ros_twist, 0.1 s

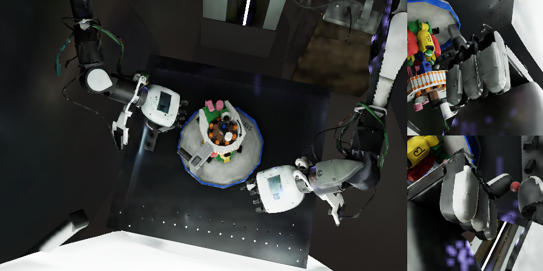R 409 -173 51, -26 -9 -96, -7 -99 11, 8, tips 20 88 70, 20 54 74, 16 74 8, 35 72 0, 52 73 -14. L 539 153 150, -53 -23 -81, 62 -77 -18, 89, tips 29 -127 71, 26 -12 75, 20 -72 11, 36 -69 -3, 50 -67 -14. Camera 735 22 1182, -25 -5 -97, -22 98 0

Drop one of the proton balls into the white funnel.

right_twist: {linear: {x: 0.000, y: 0.008, z: 0.004}, angular: {x: 0.00, y: 0.00, z: 0.00}}
right_gripper: {position: 0.000}
right_thumb: {thumb_x: 0.000, thumb_y: 0.000, thumb_z: 0.000}
right_index: {index_x: 0.000, index_y: 0.000, index_z: 0.000}
right_middle: {middle_x: 0.000, middle_y: 0.000, middle_z: 0.000}
right_ring: {ring_x: 0.000, ring_y: 0.000, ring_z: 0.000}
right_little: {little_x: 0.000, little_y: 0.000, little_z: 0.000}
left_twist: {linear: {x: 0.000, y: 0.000, z: 0.000}, angular: {x: 0.00, y: 0.00, z: 0.00}}
left_gripper: {position: 0.095}
left_thumb: {thumb_x: 0.000, thumb_y: 0.000, thumb_z: 0.000}
left_index: {index_x: 0.000, index_y: 0.000, index_z: 0.000}
left_middle: {middle_x: 0.000, middle_y: 0.000, middle_z: 0.000}
left_ring: {ring_x: 0.000, ring_y: 0.000, ring_z: 0.000}
left_little: {little_x: 0.000, little_y: 0.000, little_z: 0.000}
